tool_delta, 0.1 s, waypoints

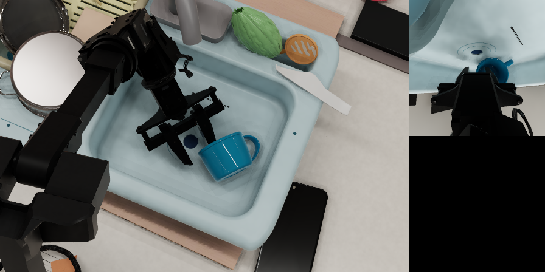R -10 682 201, 42 65 -64, 87 -7 49, 26. Camera 757, 0 95 30, 100 0 0

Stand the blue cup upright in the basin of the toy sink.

R497500507500502501499
